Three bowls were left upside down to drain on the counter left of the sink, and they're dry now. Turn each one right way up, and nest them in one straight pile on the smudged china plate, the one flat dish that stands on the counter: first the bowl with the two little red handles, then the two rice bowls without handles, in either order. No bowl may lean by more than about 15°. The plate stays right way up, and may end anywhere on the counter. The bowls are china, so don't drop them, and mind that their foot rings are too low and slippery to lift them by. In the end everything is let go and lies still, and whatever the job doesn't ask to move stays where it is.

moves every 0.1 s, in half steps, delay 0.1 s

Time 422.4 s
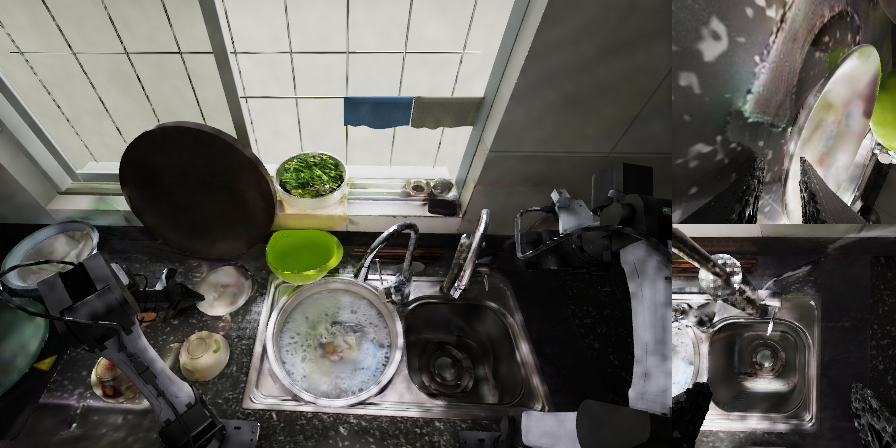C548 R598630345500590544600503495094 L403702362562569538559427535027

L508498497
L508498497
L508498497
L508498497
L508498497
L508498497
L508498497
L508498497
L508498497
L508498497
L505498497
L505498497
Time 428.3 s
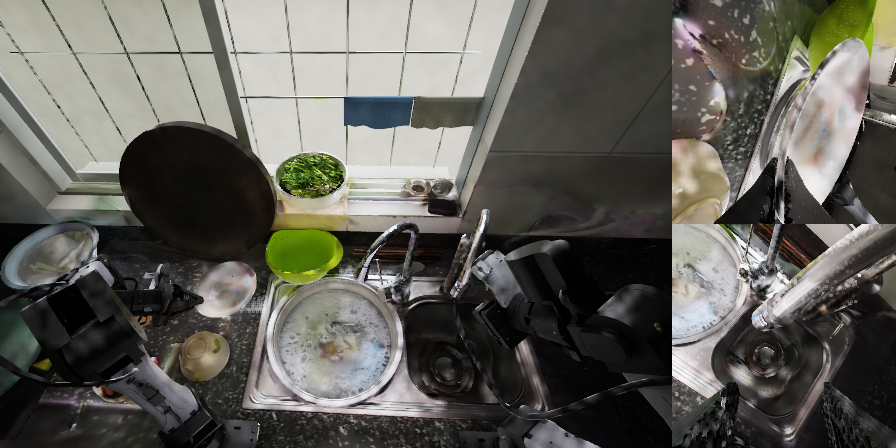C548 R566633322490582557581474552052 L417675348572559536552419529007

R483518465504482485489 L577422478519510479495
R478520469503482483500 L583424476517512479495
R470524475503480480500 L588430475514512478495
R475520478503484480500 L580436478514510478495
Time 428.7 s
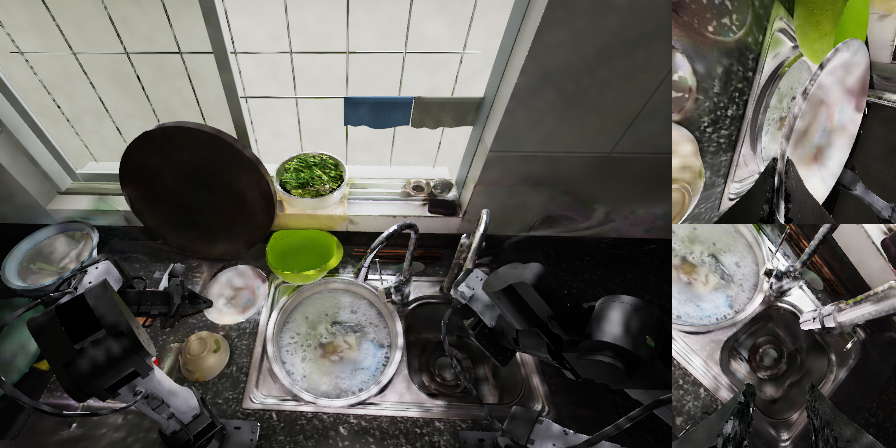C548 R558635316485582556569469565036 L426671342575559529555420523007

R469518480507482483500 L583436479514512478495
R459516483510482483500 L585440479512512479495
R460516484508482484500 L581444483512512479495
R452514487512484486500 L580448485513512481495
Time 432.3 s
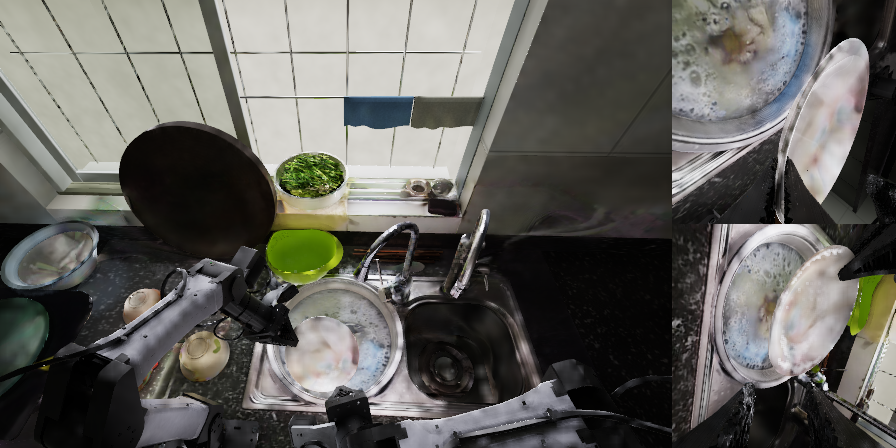C548 R500663292482570569483429568036 L475672320564575482572434479007

R505490507508500497500 L529464497499504471495
R503490505508498497500 L529464497499504471495
R503490505508498497500 L529464497499504471495
R505490507508498497500 L529462497499504471495
R505490507508498497500 L529462497499504471495
R506490505507500495500 L529462497499504471495
R505490507508500497500 L532462497501504470495
R505490507508500497500 L530462498501504470495
R503490505508498497500 L529462497499504471495
R505490507508498497500 L531462495499504471495
R500500500500500500500 L500500500500500500495
hold
L503496498
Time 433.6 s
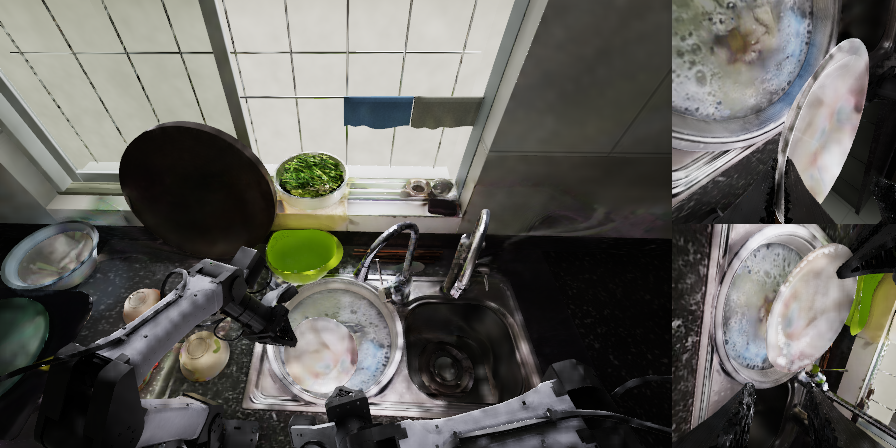C548 R500663292482570569483429568036 L474674320561578483575437479007

R502498503 L515486494496502488495
R504498502 L521482492495502482495
R505498504 L523480491495502479495
R505498504 L525478490495502479495
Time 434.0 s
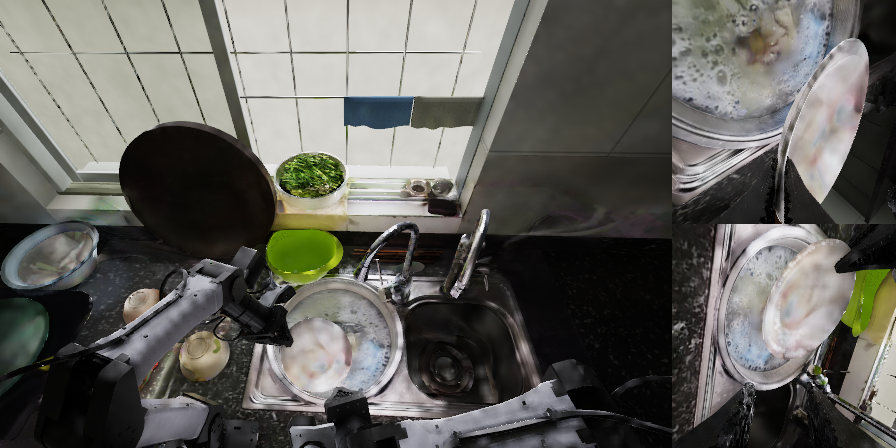C548 R499664291481571568484429569036 L472676321556581484578441478007

R505498504 L525478490495502479495
R505498504 L526476492495502479495
R505498504 L526476492495504479495
R505498504 L526476492497504478495
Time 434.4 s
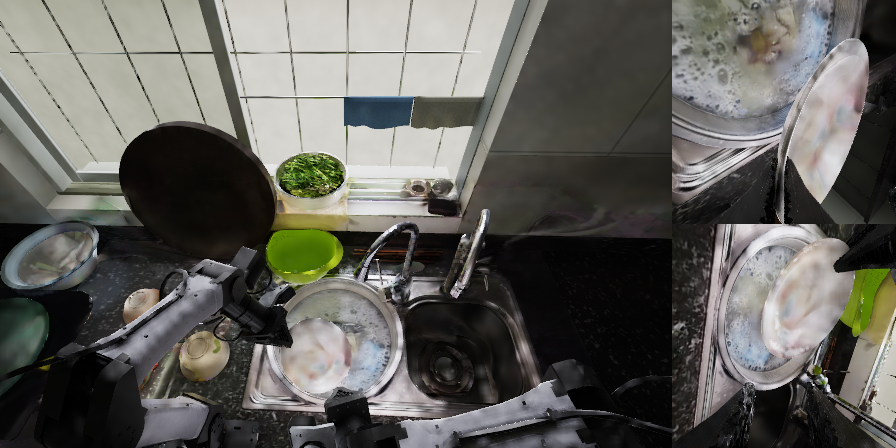C548 R499664291481571568484429569036 L472676321556581484579442479007

R502498503 L526476492497504478495
R502498503 L526476492497504478495
R502496503 L526476492497504478495
R502496503 L526476492496504476495
R502498503 L526474492496504476495
R502498503 L526476492497504478495
R502496503 L528476490496504476495
R502498503 L528476490496504476495
R502496503 L526474492497504478495
R502496503 L526476492496504476495
R502496503 L526476492496504476495
R502498503 L526474492497504478495
R502498503 L528476490497504478495
R502496503 L526474492496504476495
R502498503 L526474492496504476495
R502498503 L526476492496504476495
R502498503 L528474490496504476495
R502498503 L528474490496504476495
R502498503 L528476490496504476495
R502498503 L526474492496504476495
R502498503 L526474492496504476495
L528476490496504476495
L528476490496504476495
L526474492496504476495
L528474490496504476495
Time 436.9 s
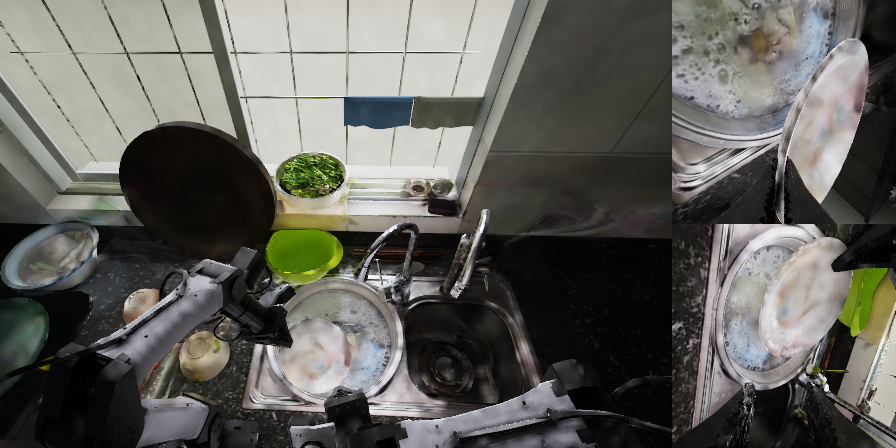C548 R499663292481570569484429568036 L472676321556581484579442479007

L526474492496504476495
L526474492496504476495
L528476490496504476495
L528474490496504476495
L526474492496504476495
L526474492496504476495
L528474490496504476495
L528474490496504476495
L526474492496504476495
L526474492496504476495
L528474490496504476495
L528474490496504476495
L528476490496504476495
L526474492496504476495
L526474492496504476495
L528474490496504476495
L528474490496504476495
L526474492496504476495
L526474492496504476495
R484520511504500517500 L528474490496504476495
R469542522510502532500 L528474490496504476495
R456562524512502541500 L526476492496504476495
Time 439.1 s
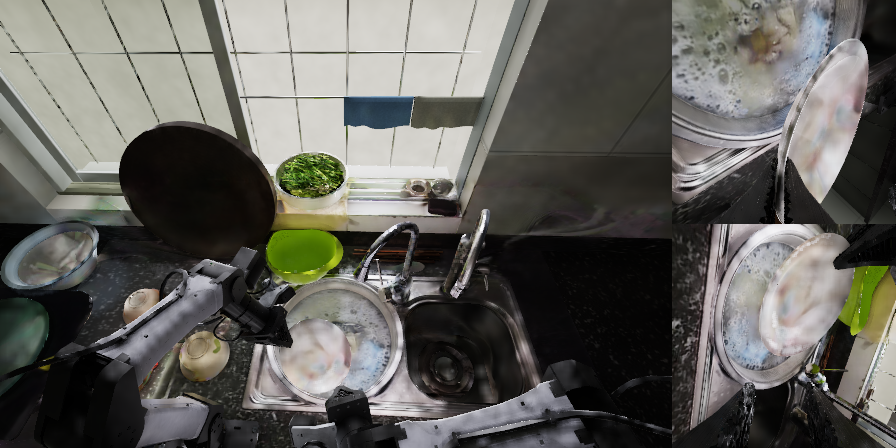C548 R500666292482569570483428567036 L472676321556581484579442479007

R437552522510502552500 L526474492497504478495
R431528517506502554500 L528474490496504476495
R432522521502502548500 L526474492496504476495
R437520522500502539500 L528476490496504476495
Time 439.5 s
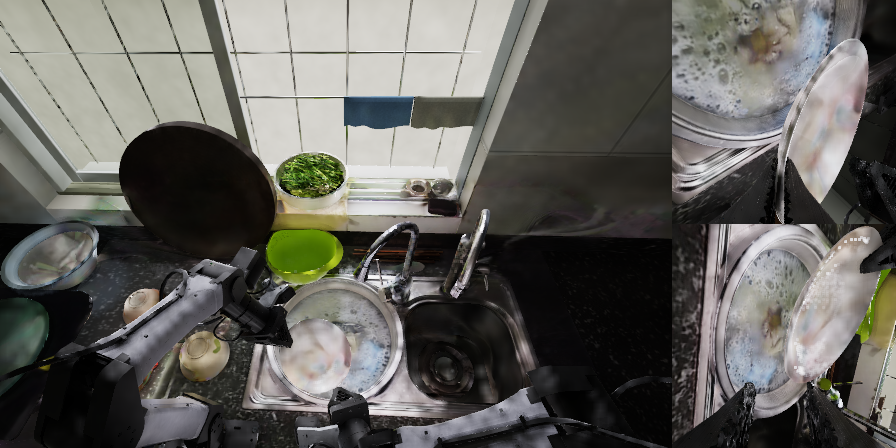C548 R498678295474563573492423563036 L472676321556581484579442479007

R446518521499502530500 L528474490496504476495
R455518519498500521500 L526474492496504476495
R461512518497498517500 L526476492496504476495
R465512517496498515500 L526474492496504476495
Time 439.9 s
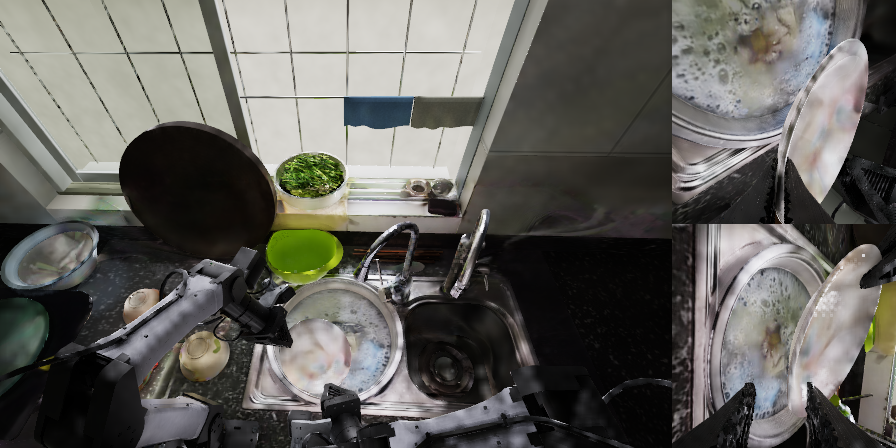C548 R493681299469560574499422563036 L472676321556581484579442479007

R469514512495498513500 L528474490496504476495
R471516508494496512500 L528474490496504476495
R475504503495496511500 L528474490496504476495
R478492501495498511500 L526474492496504476495
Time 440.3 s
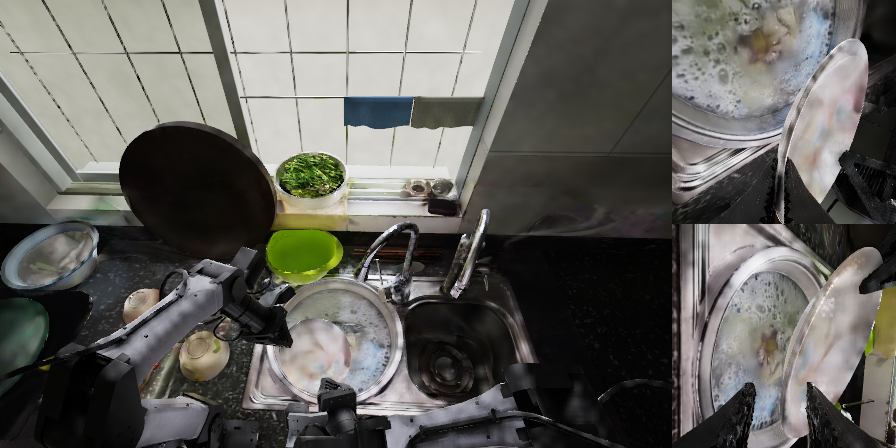C548 R491683302468559574501422562036 L472676321556581484579442479007

R480490497495498511500 L526474492496504476495
R480492497495500511500 L526476492497504478495
R480492497495500511500 L528476490497504478495
R480492497495500511500 L528476490497504478495
R480492497495500511500 L526476492497504478495
R479492495495498511500 L526476492497504478495
R480492497495500511500 L526476492497504478495
R480490497495500511500 L526476492497504478495
R480492497495500511500 L526476492497504478495
R480492497495500511500 L526476492495504479495
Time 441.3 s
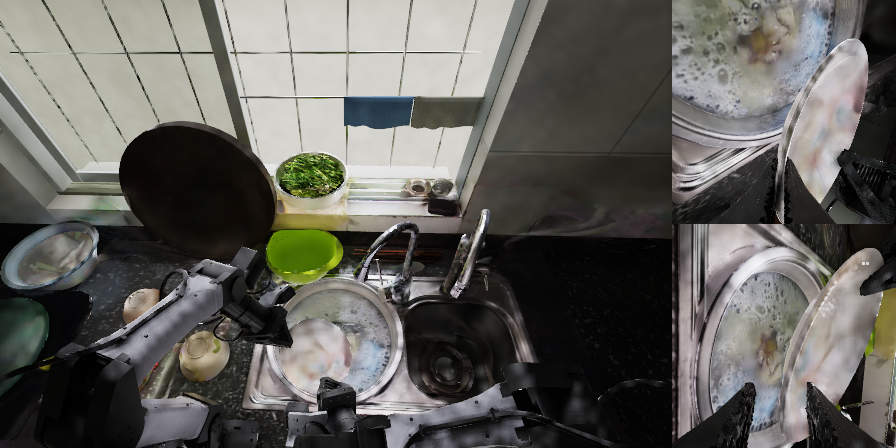C548 R491683302468559574500422562036 L472676321556581484578441479007

R480492497495500511500 L524478493496504481495
R480492497495500511500 L520480493497502482495
R480492497495500511500 L517482496497502485495
R483492497497500510500 L517484496498502487495
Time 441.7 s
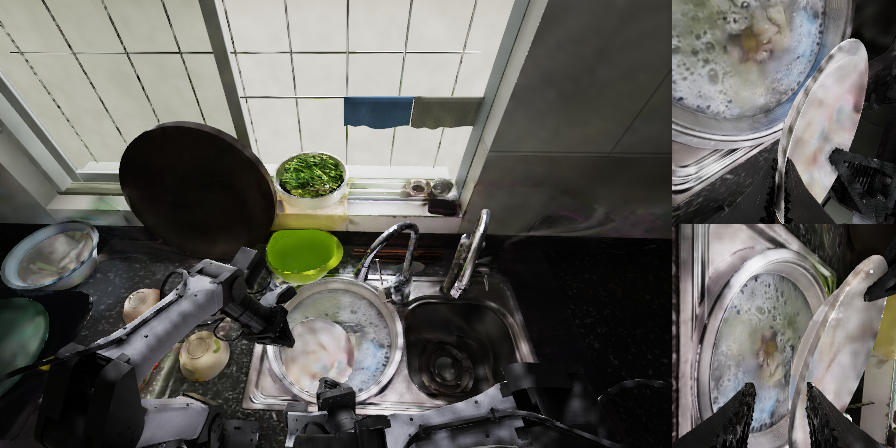C548 R490682302467559574501422563036 L473675320559579483576439479007

R489494498497500507500 L515486497498502487495
R494498499 L515486497499502488495
L515486497499502488495
L515486497499502488495
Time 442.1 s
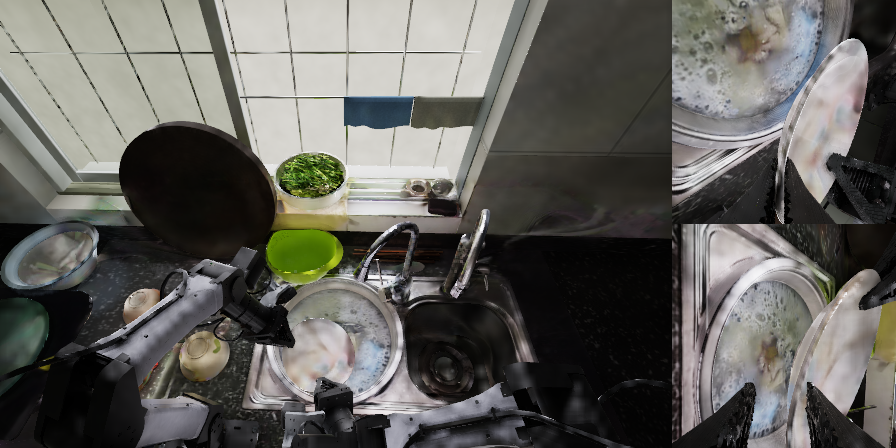C548 R489682301465559573502423563036 L473675320559579483576438479007

L515486497499502488495
L515486497499502488495
L512488496499502488495
L509490499499502491495
L507492500
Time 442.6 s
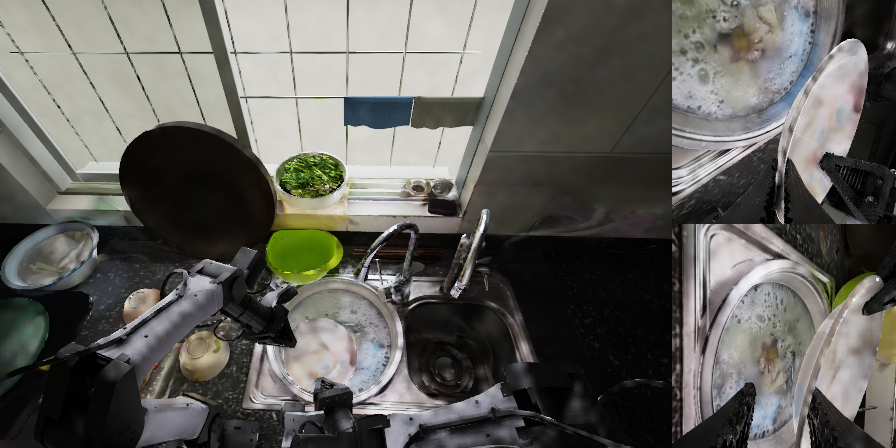C548 R489682301465559573503423564036 L474674320562577482574436480007

L504494499
L504494499
L504494499
L504494499
L504494499
L504494499
L504494499
L503494500
L503496500
L503496500
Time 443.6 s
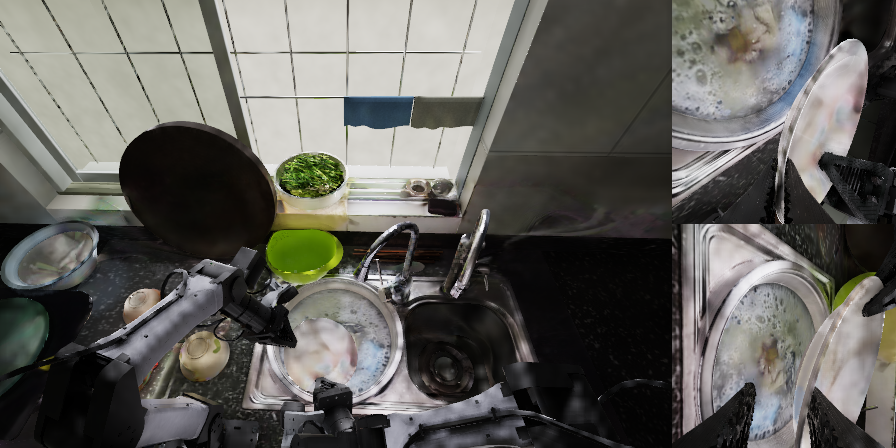C548 R488681301465559573504423564036 L474673320562576482573435479007

L503496500
R506494498501502494490 L501498502500498500495
R510486498500504490490 L500500503
R514484495500504486495 L497500502500498503495
R520488493502504482500 L495504503
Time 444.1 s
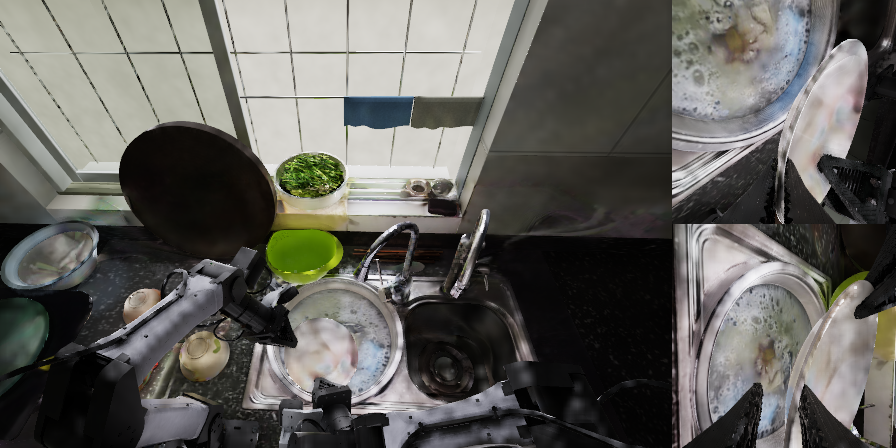C548 R488679302466558574505423564027 L475673320563575481572434479007

R527494493501504477500 L489508505503498508495
R530496494503504476500 L487510506502498510495
R530496494504504478500 L487510506502498510495
R528500495502502482500 L487510506502498510495
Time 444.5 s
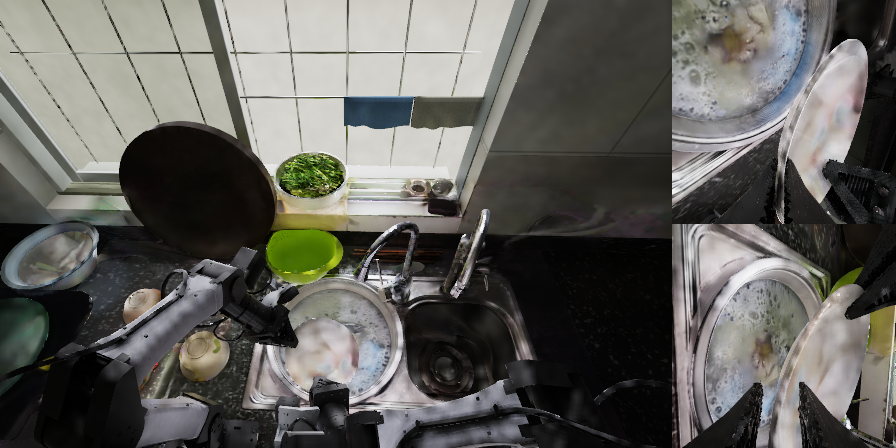C548 R488677302470561574504424564027 L475673320564575481572434479007

R525506494500500486500 L487510506502498510495
R521506495500498490474 L487510506502498510495
R517504493500498490474 L487510506502498510495
R517502496501498492491 L491508504504498509495
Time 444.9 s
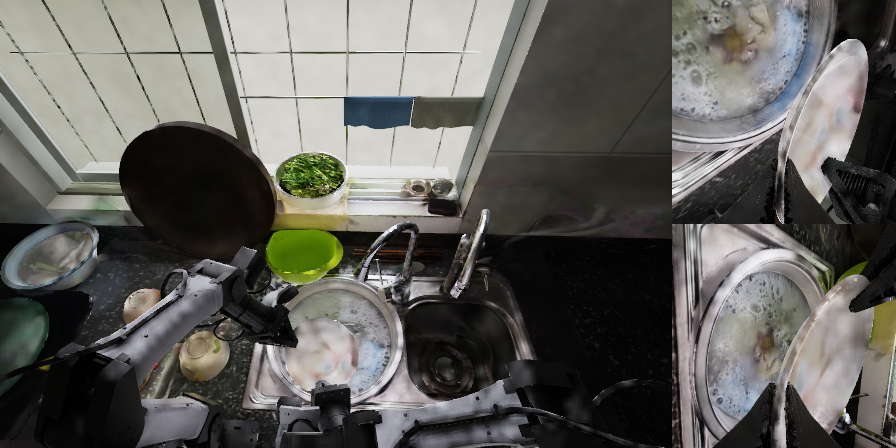C548 R489677301473562573503424565008 L475673320563575482572434479007

R517502496502496489494 L491508504504500509495
R515502497504496488494 L491508504504500509495
R515500497504494488494 L491508504504500509495
R515500497504494488494 L491508504504500509495
R515502497504494488494 L491508504504500509495
R515502494504494488494 L491508504504500509495
R515502494504494488494 L491508504503500508495
R517502496504494488494 L491508504503500508495
R515502497504494488494 L492506503503500508495
R515502497504494488494 L492506503503500508495
R515502497504494488494 L492506503503500508495
R515502494504494488494 L492506503503500508495
R515502494504494488494 L492506503503500508495
R515502497504494488494 L492506503503500508495
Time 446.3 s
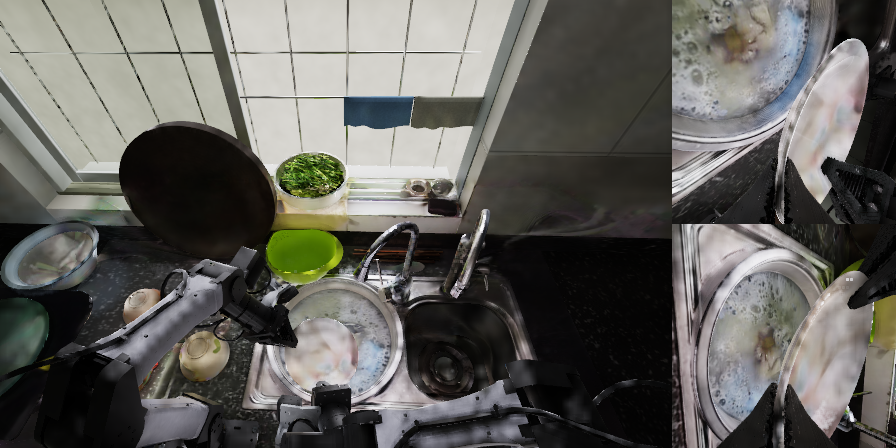C548 R489677301473562573505425566007 L475673320563575482572434479007

R515500497504494488494 L493506505502500506495
R515500497504494488494 L493506505503500505495
R515500497504494488494 L493506505
R509496499504496492494 L492506506503500505495
R506494501505498497494 L489508505503500508495
R500490503504500502494 L489508505503500508495
R498488504504500502494 L487510506504500509495
R498490504 L489510505504500509495
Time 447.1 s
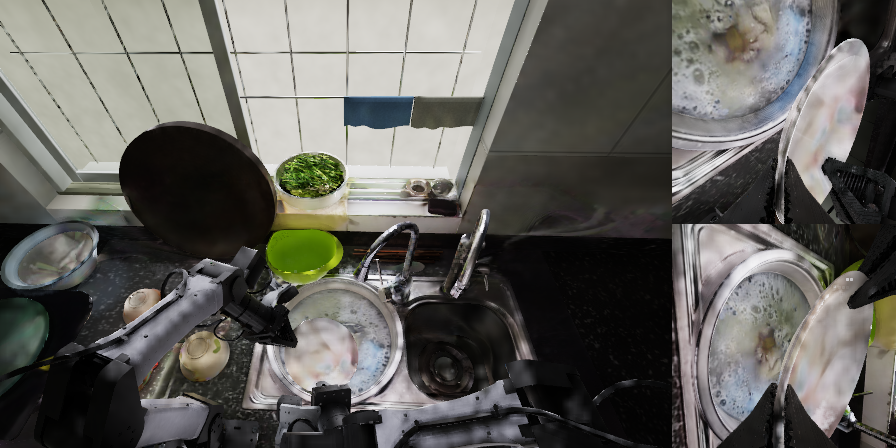C548 R489677301473562573505425566007 L475673320562576482573435479007

R500490503 L489510505505500507495
R500490503 L490510507505500507495
R500490503 L490510507505500507495
R500490503 L490510507505500507495
R500490503 L490510507505500507495
R500490503 L490510507505500507495
R501490504 L490510507505500507495
R501490504 L490510507505500507495
R501490504 L492508506505500507495
R501490504 L492508506505500507495
R500490503 L492508506505500507495
R500490503 L492508506503500505495
R501490504 L492508506503500505495
R501490504 L493508505503500505495
R501490504 L493508505503500505495
R501490504 L492508503503500505495
R501490504 L492508503503500505495
R501490504 L492508503503500505495
R501490502 L494508502503502505495
R500490503 L492508503503502505495
R501492504 L494508502503500505529
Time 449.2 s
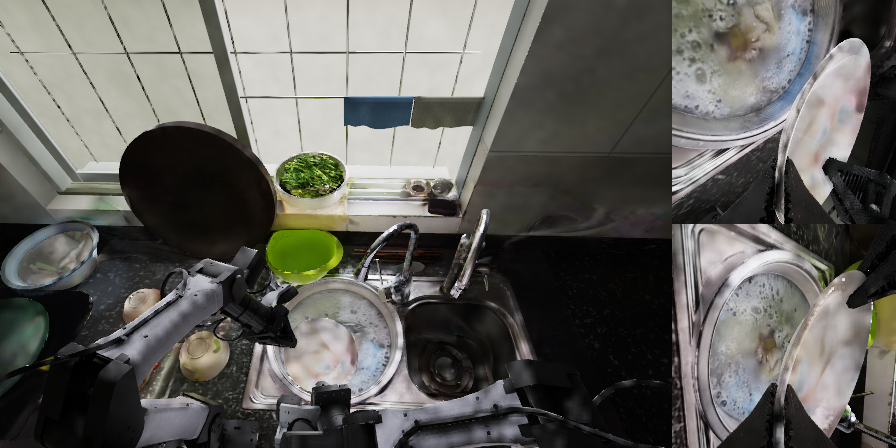C548 R489677301473563573506425566007 L474673320562576482574435479007

R501490504 L493508505503500505529
R500492500 L501502502502500499520
R500492500502504506495 L515488494496502488500
R500492500500504507495 L519486492495502486500
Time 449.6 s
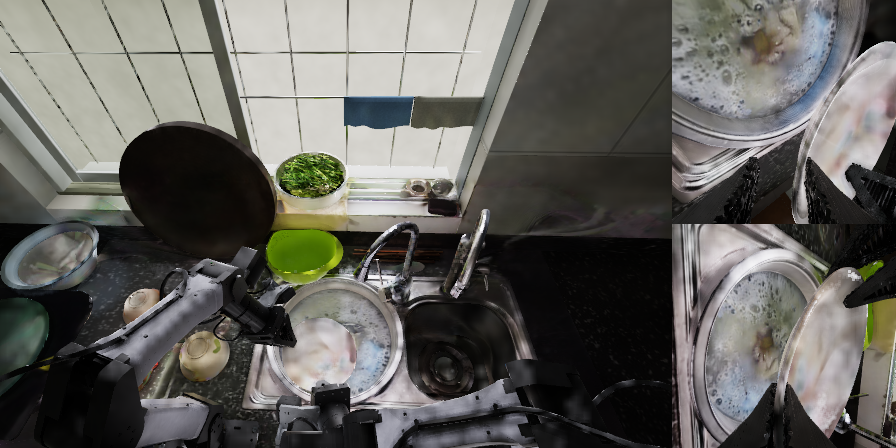C548 R489677302473562573502424565006 L471676321554583485579444477034

R500492500500506507495 L519486492494500485500
R522474511504510512495 L494480499497498495500
R545458519507514517495 L469472505496496505500
R568442531512518521495 L450466508498496514500
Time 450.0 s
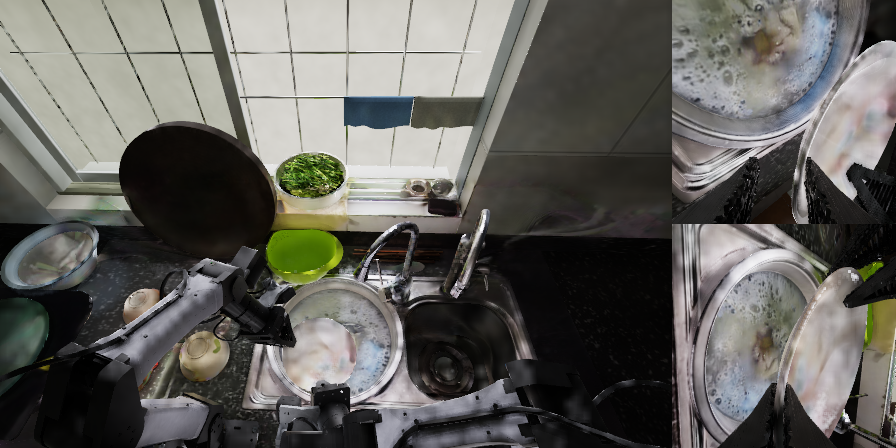C548 R489677302472562573502424565006 L471675321554583485579444475034

R572444530512518521495 L447474508497494517500
R596458533501524512495 L440486505495484521500
R621472537492528503495 L426500506495474528500
R648478543483534497495 L416500510496464532500
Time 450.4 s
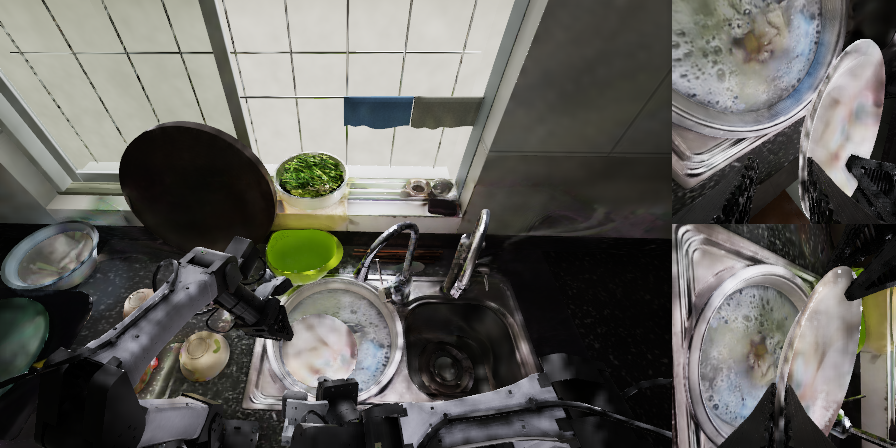C548 R490670302463561570510427568006 L470668322557581484577441476036

R645488543493536490495 L418508511498468536505
R500500500500500500494 L500500500500500500505
R500500500500500500494 L500500500500500500500
R486494500499500508495 L526490484495508486500
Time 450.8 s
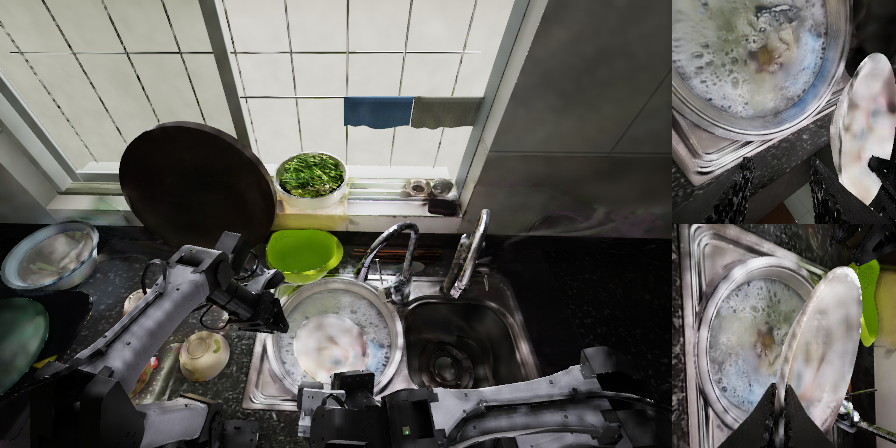C548 R497668302463566565509433574006 L467666325554584492581446478041

R484488499495502513495 L536482482492506479500
R485488496494502516495 L534482486491504477500
R485488496494502516495 L534480486490504475500
R485488496494502516495 L536480485492502474500
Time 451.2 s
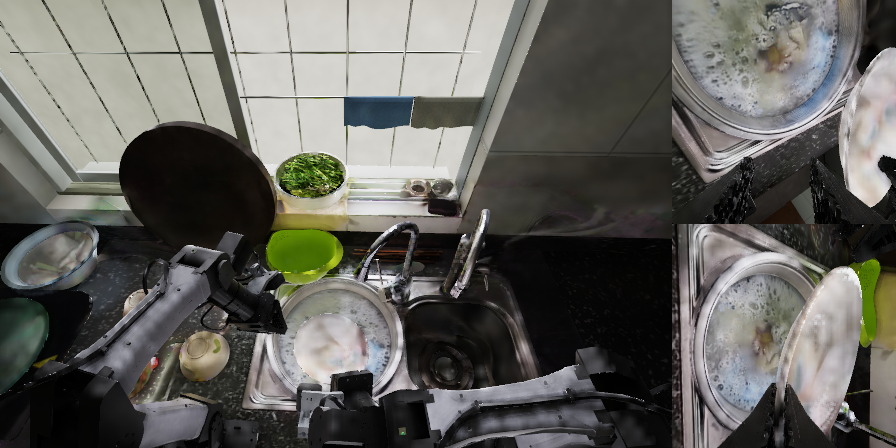C548 R497668302464566565506432573006 L466667325551586492583449476041

R485488496494502516495 L536480485492502474500
R514490500483508514495 L523482481488494479500
R544492503474514511495 L511486478484484484500
R573494507465518510495 L500490473481474487500
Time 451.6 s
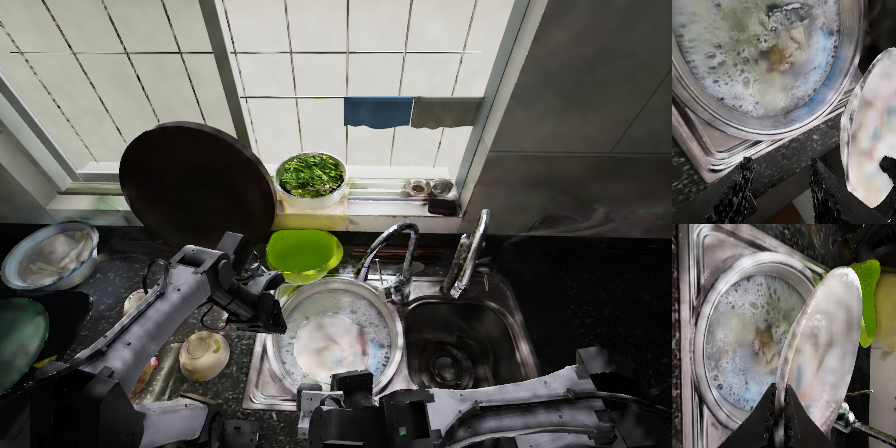C548 R497668302464567565506432574006 L466668325550586492583450476041

R566500503470516509495 L504488471480476485500
R574508497464518508495 L497490471479470488500
R580514493457518505495 L493492473478468489500
R586514493455520505495 L491494470476464490500
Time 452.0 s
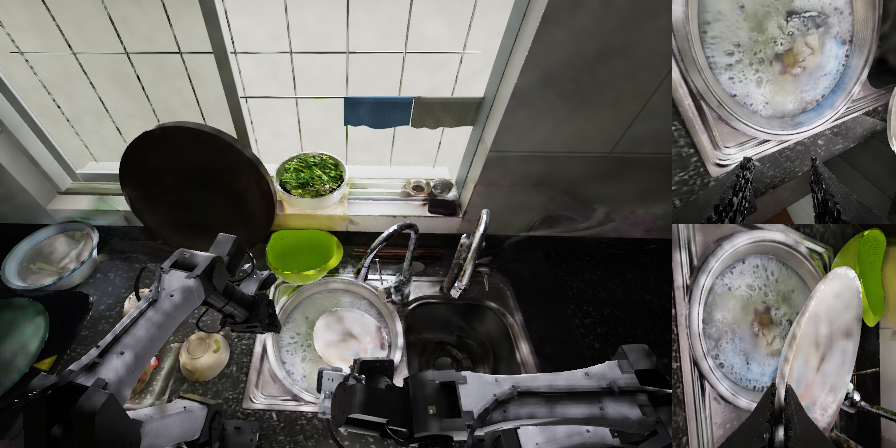C548 R507664305467573560512440579006 L462668326546589497587454485041

R592508492454522508495 L489494471476462490500
R592510484452524509495 L491496470477462492500
R587516481454522508495 L494496470478464489500
R587516478454522508495 L494498470478464489500
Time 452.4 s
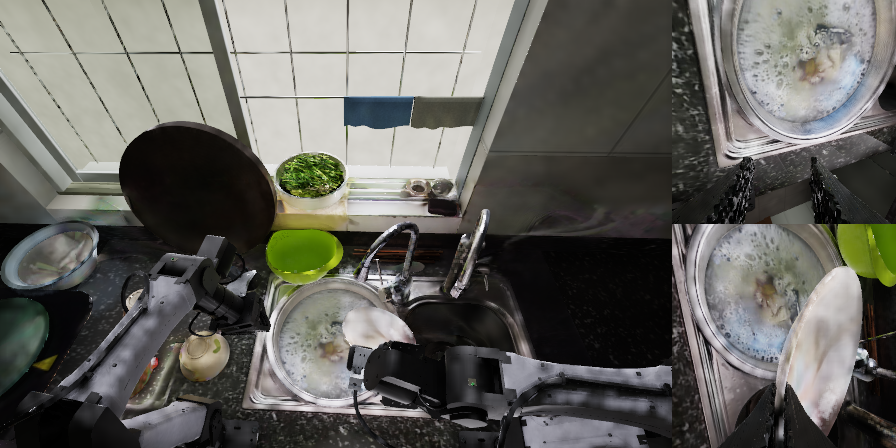C548 R521662308471581551522454586006 L457668326540591503591459500041

R586518473454522508495 L495498472478462489500
R590516471454524508495 L495500472479462491500
R590516468455526509495 L493500473479460491500
R591516466456528511495 L489502474479458491500
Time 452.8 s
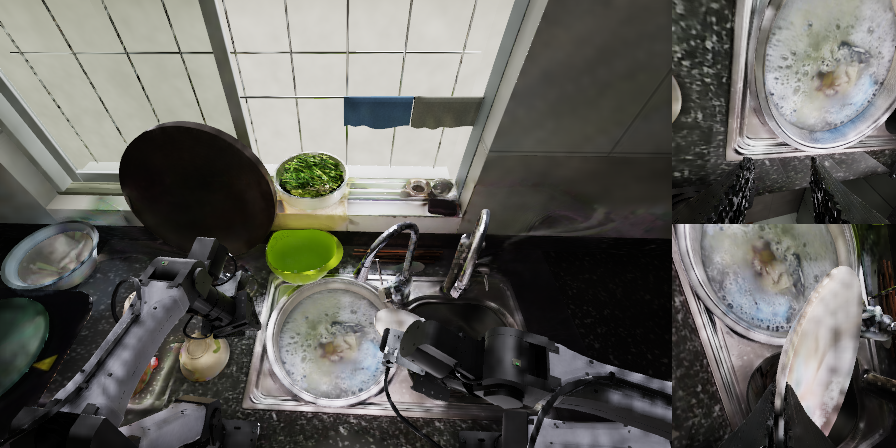C548 R536660309475587542533467588006 L451669326534594508592465516041

R575518464461524510495 L493504473480462489500
R572516464464526511495 L494506475482460488500
R569514466466528514495 L493506476482458488500
R559512469470524513495 L497506478484462487500
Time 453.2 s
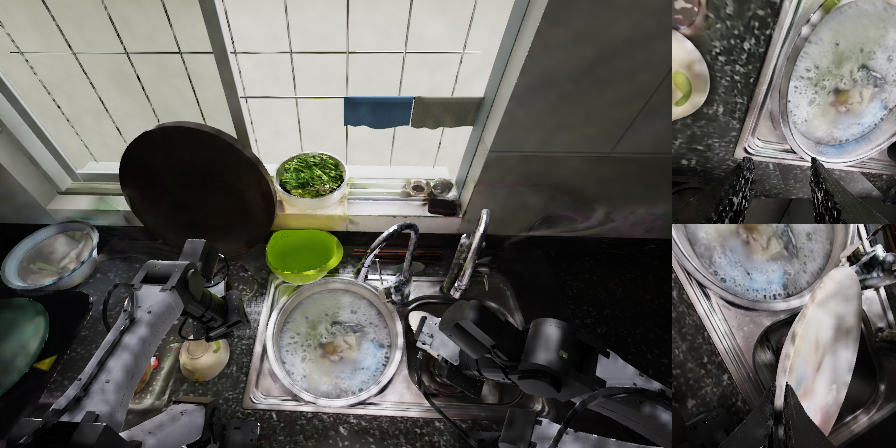C548 R550659309478591536550479584006 L446669327526596511590472533041

R554500476477526516495 L496506483486460488500
R552490483483528517495 L492508489489458488500
R532488487485522518495 L500506490492464486500
R532486497489526515495 L495508496494460487514
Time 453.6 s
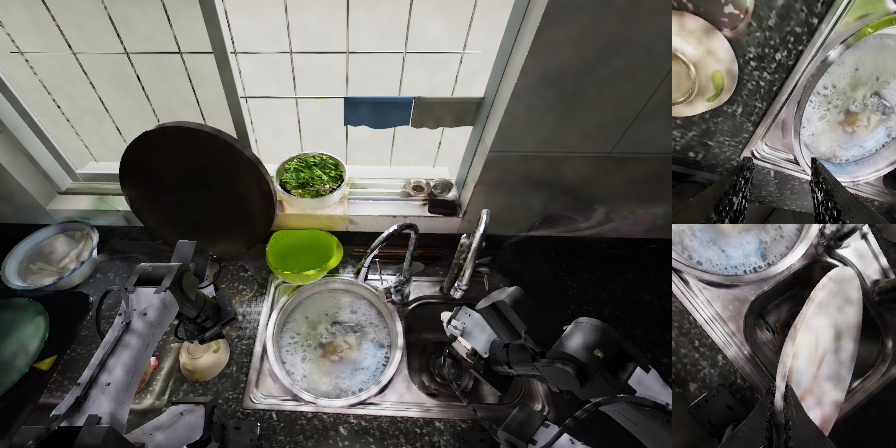C548 R564659309484593534566485573006 L440670328519597513584477550041

R535484507489528512495 L490510502498456490514
R548482520493538507495 L482514503494450492526
R554480525497536502495 L481520501491448491519
R532488521497524502495 L493518500492458489510
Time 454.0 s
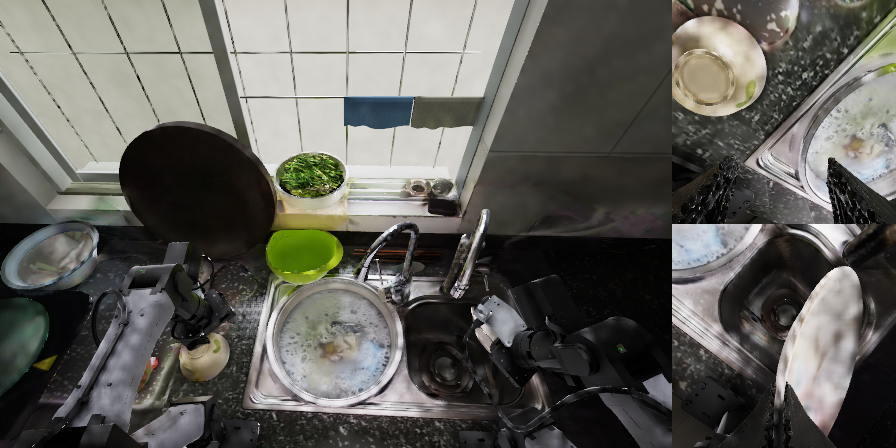C548 R575657311492593535580485559006 L433672328510599514574484565068

R534486535500524503495 L496520498492460486518
R539482546504528502495 L497520500494462487518
R542476553507530503495 L497520500494462487510
R547478557507532500495 L494522499494460487505
